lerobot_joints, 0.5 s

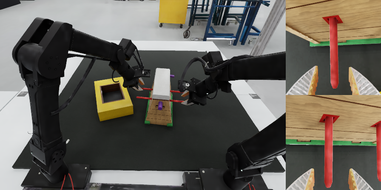R joints 12 78 45 -28 -22 -74, 296 -166 117, 37 45 -82, 93 -9 37, 31. L joints -27 109 78 -30 20 70, 384 27 115, 24 -50 -83, -93 12 -34, 29. Camera -208 -4 563, 76 3 -65, 4 -100 0
{"right_j1.pos": 11.6, "right_j2.pos": 78.3, "right_j3.pos": 44.7, "right_j4.pos": -27.7, "right_j5.pos": -21.9, "right_j6.pos": -74.0, "right_grip.pos": 34, "left_j1.pos": -27.2, "left_j2.pos": 109.1, "left_j3.pos": 78.1, "left_j4.pos": -29.7, "left_j5.pos": 19.6, "left_j6.pos": 69.9, "left_grip.pos": 32}

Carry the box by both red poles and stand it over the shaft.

{"right_j1.pos": 12.9, "right_j2.pos": 81.6, "right_j3.pos": 44.2, "right_j4.pos": -25.2, "right_j5.pos": -20.2, "right_j6.pos": -72.2, "right_grip.pos": 34, "left_j1.pos": -27.6, "left_j2.pos": 110.6, "left_j3.pos": 77.5, "left_j4.pos": -27.6, "left_j5.pos": 18.2, "left_j6.pos": 68.5, "left_grip.pos": 33}
